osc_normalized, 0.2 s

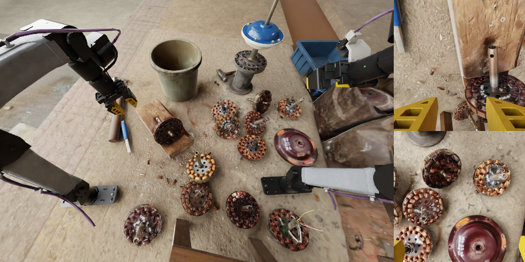R 277 -445 315, 46 -1 -89, 1 -100 1, 93. L 283 225 208, -12 -30 -95, 48 -85 20, 38. Camera -33 -5 617, 45 -5 -89, -5 -100 3

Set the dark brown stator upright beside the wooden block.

[0.000, 0.000, 0.000, 0.000, 0.000, 0.000, -1.00, 0.002, -0.144, -0.070, -0.050, 0.124, 0.035, 0.19]
